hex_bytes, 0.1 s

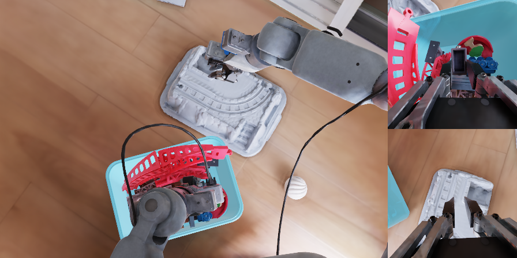R 45 1273 462, -45 89 10, 19 -1 98, 19. L 26 1317 170, 30 91 27, 18 23 -96, 23. Camera 1445, 0 97 24, 100 0 0

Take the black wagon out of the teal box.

81076C7728707ED73DC0884E7DC7017EF87879EEAF
